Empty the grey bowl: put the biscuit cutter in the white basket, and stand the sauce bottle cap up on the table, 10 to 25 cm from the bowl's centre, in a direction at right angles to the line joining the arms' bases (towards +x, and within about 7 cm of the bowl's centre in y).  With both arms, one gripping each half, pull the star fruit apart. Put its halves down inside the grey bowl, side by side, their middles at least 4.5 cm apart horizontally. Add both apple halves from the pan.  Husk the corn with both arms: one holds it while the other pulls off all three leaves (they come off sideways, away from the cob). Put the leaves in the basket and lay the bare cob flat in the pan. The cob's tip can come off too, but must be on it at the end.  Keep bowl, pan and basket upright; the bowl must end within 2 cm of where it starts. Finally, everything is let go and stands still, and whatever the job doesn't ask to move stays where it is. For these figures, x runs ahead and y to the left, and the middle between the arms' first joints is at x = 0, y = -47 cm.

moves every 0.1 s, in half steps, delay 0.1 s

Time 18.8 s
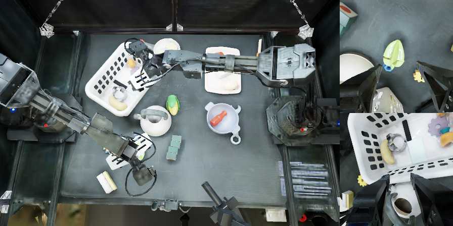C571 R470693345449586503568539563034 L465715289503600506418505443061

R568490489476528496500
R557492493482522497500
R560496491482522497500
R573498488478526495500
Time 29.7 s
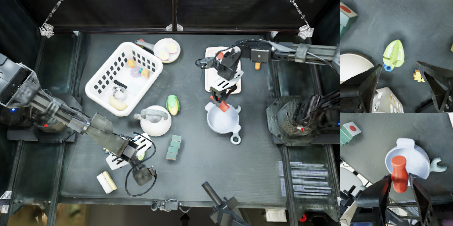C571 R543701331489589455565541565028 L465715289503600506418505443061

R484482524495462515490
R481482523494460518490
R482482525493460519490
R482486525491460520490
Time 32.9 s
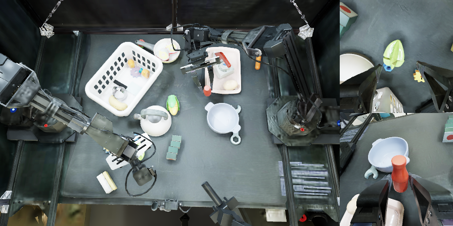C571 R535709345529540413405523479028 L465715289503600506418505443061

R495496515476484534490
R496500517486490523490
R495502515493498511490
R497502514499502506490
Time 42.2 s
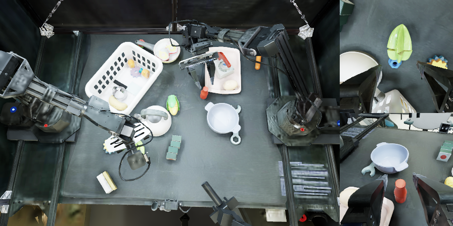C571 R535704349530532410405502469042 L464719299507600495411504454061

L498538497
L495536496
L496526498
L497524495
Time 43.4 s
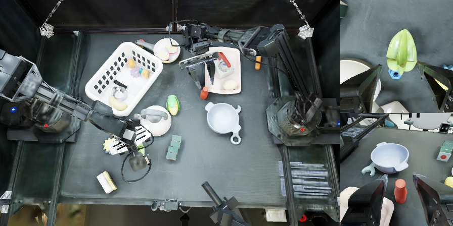C571 R535704349530532410405502469042 L465727298509600495411506454061

L493512497
L496508498
L497504499
hold
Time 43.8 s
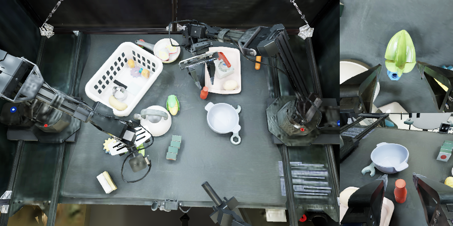C571 R535704349530532410405502469042 L464728298508600496411505454061

L500500500502498499460
L499502498502498499460
L500500500500500500460
L500500500500502500460
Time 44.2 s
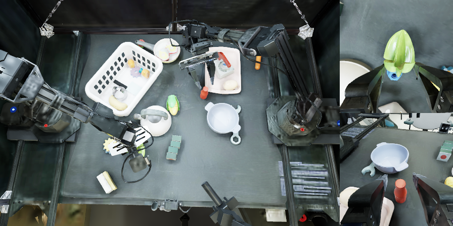C571 R535704349530532410405502469042 L464729298508600497412505453045

L498502501500500500460
L500500500500500500460
hold
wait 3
R500498496511500498519 L500476500
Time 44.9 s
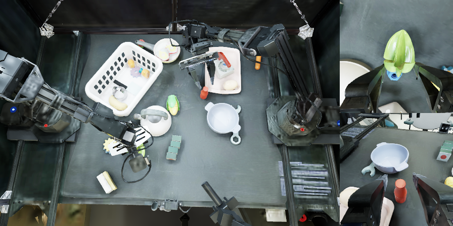C571 R535704349530532410405502469042 L464729298508600497412505454045

R500496493520502497519 L503452501
R500494488532504494511 L512440500490502487490
R499492484539504495500 L524436497480502472490
R499492479545502496500 L529442498476502461490
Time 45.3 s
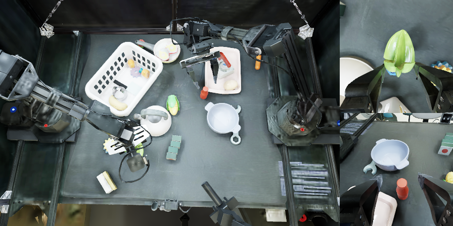C571 R535704349529540413404507472060 L463725298507600496411505455045

R498492478547502497500 L532448502475500459490
R498494478548502498500 L536450501478500457490
R498494478547502499500 L540452504480498456490
R499492479546502502500 L544454503486498455490
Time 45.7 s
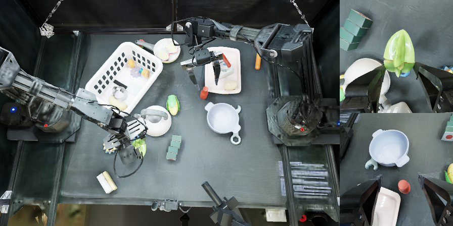C571 R535702346527565429404518479060 L469717297532593481413520455045

R499494479547502504500 L547454504488498453490
R499494479546502507500 L548452506494498452490
R497494480546500509500 L549448507496498451490
R499494479547498511500 L551450506501496452490
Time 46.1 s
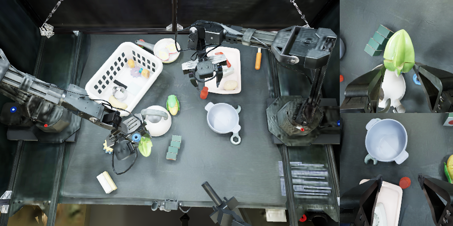C571 R535700343524584450403520488060 L478711297555580475421541454045

R497494480546500514500 L551450506507496454490
R496492479544498518500 L553448505506504456490
R497498483528498511500 L535460500506508471490
R496506490512496504500 L517478501502504485490
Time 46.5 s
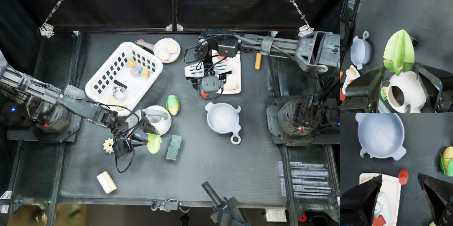C571 R535697340515596475401514493060 L487703298573564477434560455045

R498510497 L508490505
R498510497 L505494504
R500510496 L505494504
R500510496 L503494505
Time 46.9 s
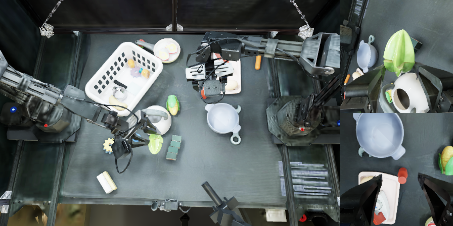C571 R535697339514597478401513493060 L488702298575561476435563457045

R498508497 L503494505
R498506497 L504494502
R498508497 L503494501
R499506498 L502496499
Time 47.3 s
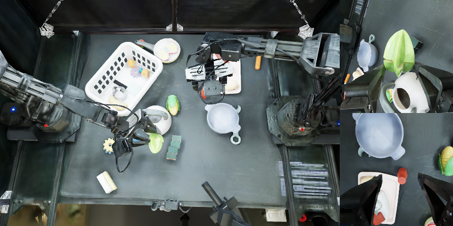C571 R535698339514597478401513493060 L488702298576561476436563456045

L503494501
hold
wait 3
R501498502508502505500
R501496502514502508500
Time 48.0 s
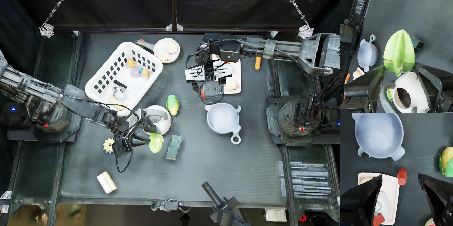C571 R535699339515597478401513493060 L488702298576561476436563456045

R500488500526504515500
R500480500532504522500
R499478503537504529500
R499478503536502532500
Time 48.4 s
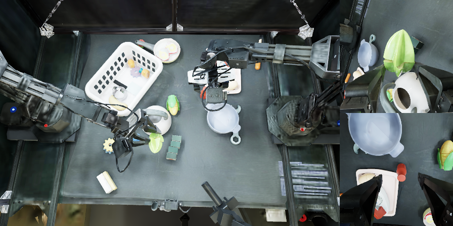C571 R535698339506600493400506496060 L488702298576561476436563456045

R499478506535502535500
R498478504535502537500
R498478504531500539500 L510478513503500489490
R499476503528498542500 L520456525504500479490
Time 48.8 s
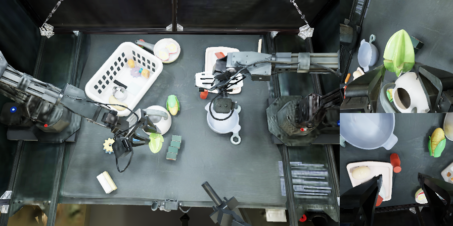C571 R535696339487598514401487497060 L488701298576560476436563456045

R498480504523498537500 L529442539508498471490
R497480502519498535500 L530438545512498469490
R498484501514498531500 L529442543510498470490
R498484501513496532500 L531448547511496472490
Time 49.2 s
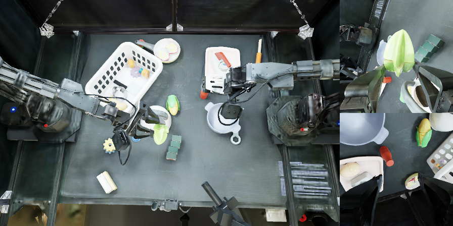C571 R536693340466590526406467493060 L494691305585548479448575459045

R499484503511496533500 L536448551514494470490
R496484500510496531500 L534452547517494473490
R497484502508496532500 L539466556518492475490
R496482500508494535500 L545476562521490477490
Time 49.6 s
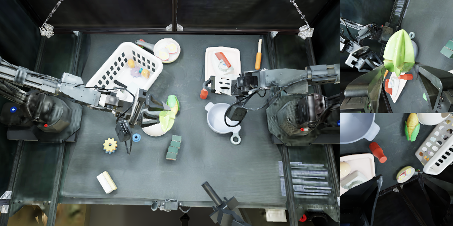C571 R536691340451582530413452489060 L499682313593535485462585464045

R496482500506494532500 L539488556519490481490
R498484501504494530500 L540498558519490486490
R498486501502496529500 L545508562521488489490
R498484504500496531500 L549510568523486488490
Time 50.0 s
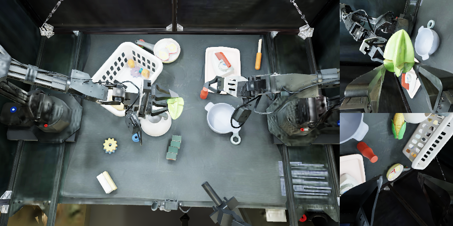C571 R535688339436570531424437484060 L506678323597524494476593473045

R499488506501498521500 L534512547514490492490
R500488507499496522500 L534510547514490492490
R500486504497494525500 L538516554519488493490
R501482506494496529500 L545516566523486491490
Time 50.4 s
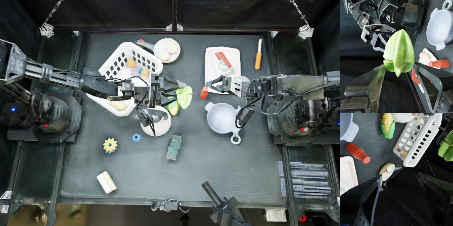C571 R535686339424558528436425481060 L514678334599516504485597484045

R500476504490492534500 L543514563523486491490
R499474503486490534500 L536514555521488492490
R500480504488490526500 L526512538513492494490
R500480500483482522500 L513510518508496498490
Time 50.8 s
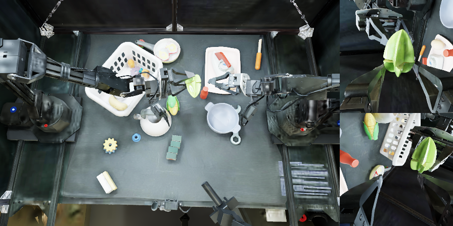C571 R535682339412543522453413484060 L521679345599509513491600496045

R501478497480476521500 L506506506
R498482497473474517500 L503506501
R497488495469472510500 L502506496
R489494497474478504500 L501508497
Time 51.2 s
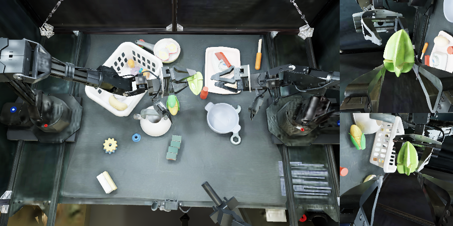C571 R535677338406533505467406491060 L522679347599508515493600498045

R483492499483486503500 L501508497
R479494501489492502500 L501508497
R478494502489496502500
R482494504491498501500
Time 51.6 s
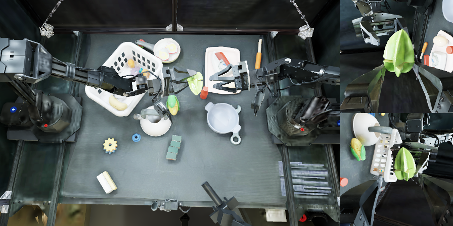C571 R534677337405532494469405497060 L522680347599508515492600498045

R483492506494498501500
R483494503494498501500
R487496501494498501500
R489494502
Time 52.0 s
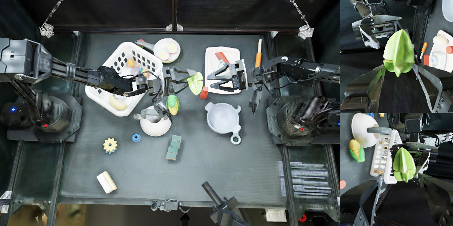C571 R532677338405532493468405498060 L522680347599508515492600498045

R491494501
R493494500
R494494501
R494492501
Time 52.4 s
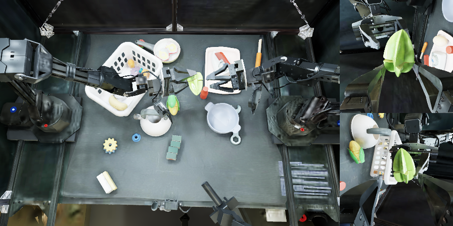C571 R531677337405531492469405499060 L522680347599508515492600498045

R495494503
R497496499
hold
hold
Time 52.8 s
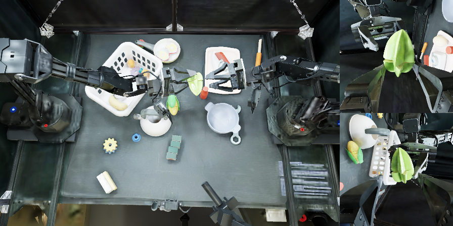C571 R531676338405531492469405500060 L522680347599508515492600498045

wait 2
R481500495503500505500
R465502489504500510500
R464506487502502508500
R469506491500502504500
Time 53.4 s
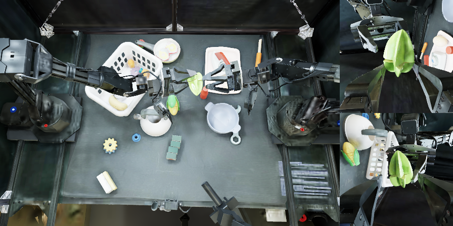C571 R528676337404528492472404499060 L522680347599508515492600498045

R473504498
R477504500501502502500
R481504500
R490504499
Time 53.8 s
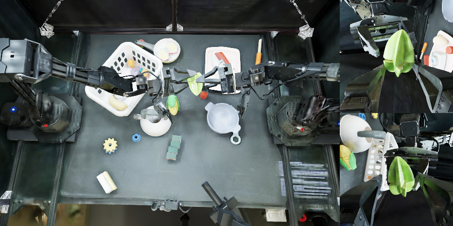C571 R522678335404526492474404499060 L522680347599508515492600498045

R490502499
R488502500
R483502499
R485502498
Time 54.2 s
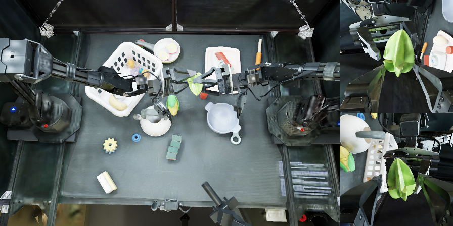C571 R520678335404526493474403500060 L522680347599508515492600498045

R492500498
hold
hold
hold
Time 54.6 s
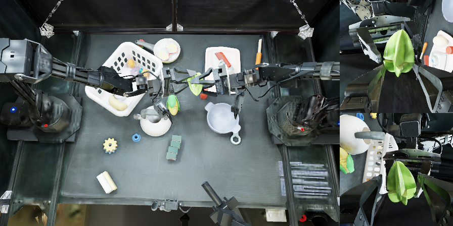C571 R519679335404526493474403500060 L522680347599508515492600498045

hold
hold
hold
hold
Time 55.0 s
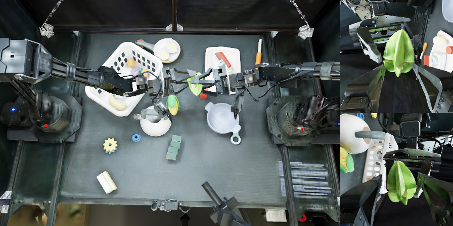C571 R519679335404526493474404499060 L522680347599508515492600498045

R500498500501500502460
R500498500501500502460
R501500502498500501460
R502502499498500501460
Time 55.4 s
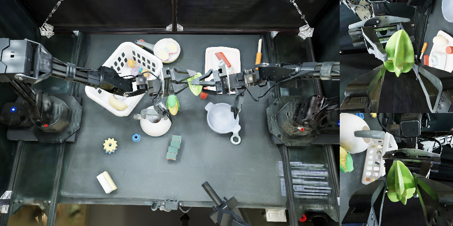C571 R519679335404526493474403498040 L522680347599508515492600498045

R502502499498500501461
R502500499498500501461
hold
hold
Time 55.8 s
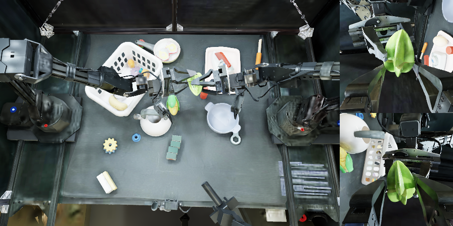C571 R519678335404526493474403498040 L522680347599508515492600498045

hold
hold
R501500490 L500498512
R500504481 L499500522
R500502477 L501500528
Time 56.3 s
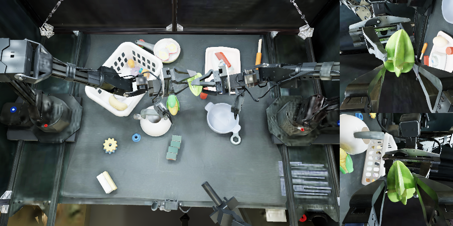C571 R519678335404525493475403499040 L522680347599508515492600498045

R501502471 L499500533
R499500468 L499498540
R500504465503494498490 L498498546497494499490
R501502467 L498498546497494499490
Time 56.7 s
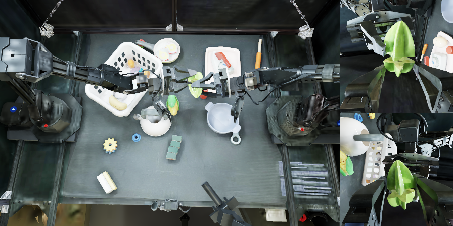C571 R518678331403525494475403500040 L522680349599509513492600498045

R504506479 L501500528
R503506486 L502498518
R502510492 L501500513
R502508496 L501500509
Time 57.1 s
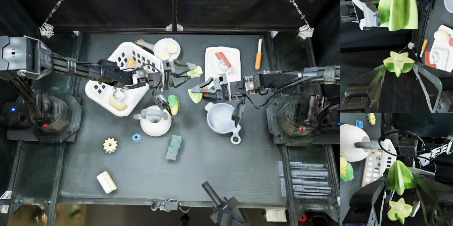C571 R518678328403524492476403499040 L522680353599509514491600498045

R502508499 L501500506
R503508498 L501498506
R502506496 L501498506
R501504497 L501500506
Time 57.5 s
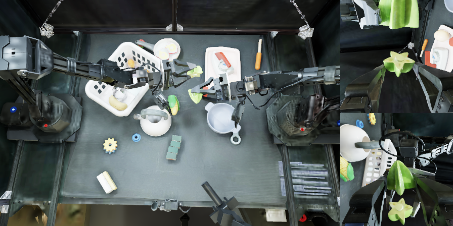C571 R518678328403525493475403499040 L522680353599509514491600498045

R502506499 L502500503
hold
hold
hold
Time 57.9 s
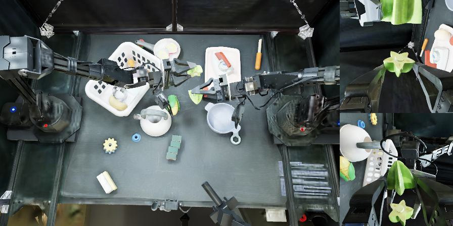C571 R519679328404526493475403498040 L522680354599509514492600497045

hold
R506506499492506495490
R511516498488510491490
R519526493479516485490
R522532494471522480490
R525536491468524478490
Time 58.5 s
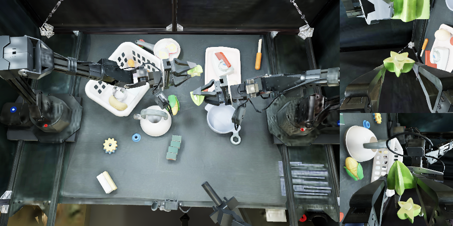C571 R521682327405532497468405507040 L522680354599509514492600497045

R527538490466524476490
R526538493468526475490
R526538493468526475490
R526538493468526475490
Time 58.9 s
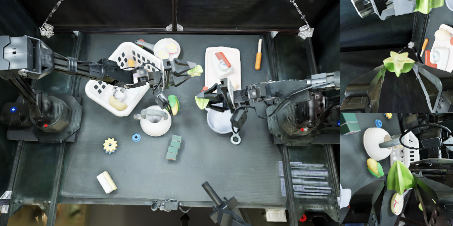C571 R525688326411545504458414530040 L523680354599509514492600497045

R526536493468524475490
R525536491468524475490
R524532493468524475490
R519528493469526477490
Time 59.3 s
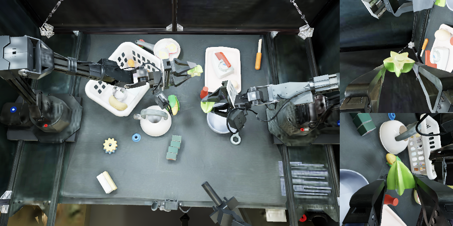C571 R531696324421560507451430551040 L523680354599509514492600497045

R515522493469526477490
R515520493472526477490
R514522492471524476490
R512522493473524475490
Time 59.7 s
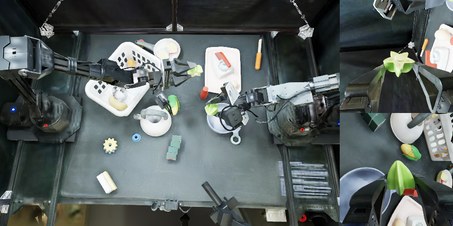C571 R535701323431572507451446569040 L523680354599509514492600497045

R512522493471526476490
R510520494473526475490
R511520495473526475490
R511522495473528475490
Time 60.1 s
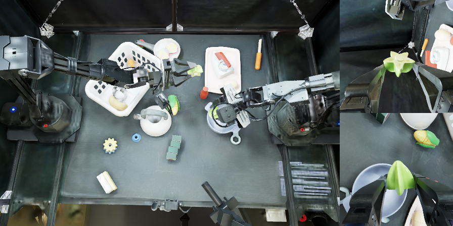C571 R538706322444583503455467583040 L523680354599509514492600497045

R509516499475528478490
R502510503483520484490
R499506506485518488490
R500506504485516488490
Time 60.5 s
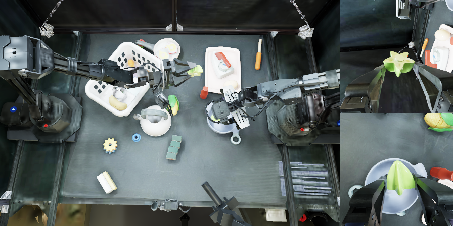C571 R541710320457590497464485592040 L523680354599509514492600497045

R500508504484518486490
R499502506489514490490
R498502504489514490490
R498504504488516488490
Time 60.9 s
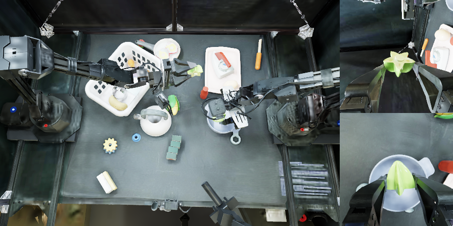C571 R543712320465593493471496596040 L523680354599509514492600497045

R497502507490512492490
R494500509493508497490
R491496508
R491494508
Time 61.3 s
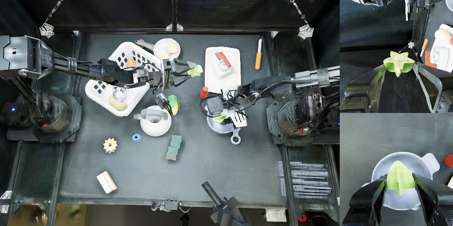C571 R544714319470595489477504597040 L523680354599509514492600497045

R491494508
R491494508
R493496507
R495496503
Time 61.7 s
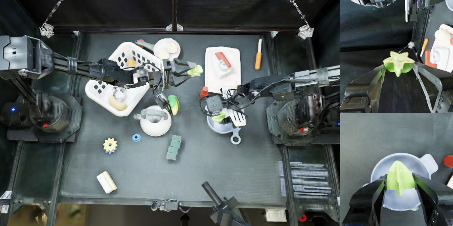C571 R543713320469595489478504597040 L523680354599509514492600497045

hold
hold
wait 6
R498520497499500503490
R496538493498500508490
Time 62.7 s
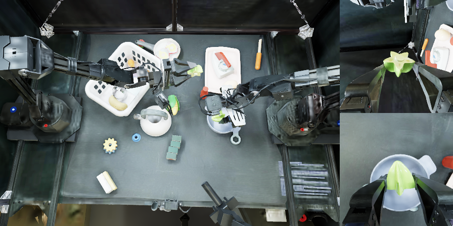C571 R543713320469595490478503597040 L523680354599509514492600497045

R500536493499500506490
R506538494499500503490
R509538495
R510536494
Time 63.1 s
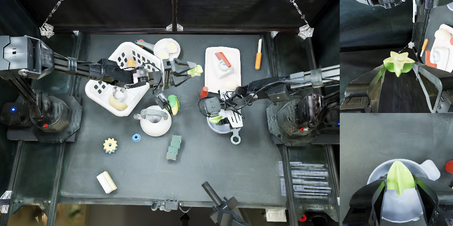C571 R541718320465593489478503597040 L523680354599509514492600497045

R510528494
R512526493
R512524493
R512526493
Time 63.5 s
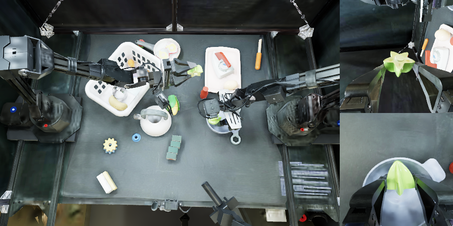C571 R541721320464593489478503598040 L523680354599509514492600497045

R512526493
R510524494
R512518493
R514514492
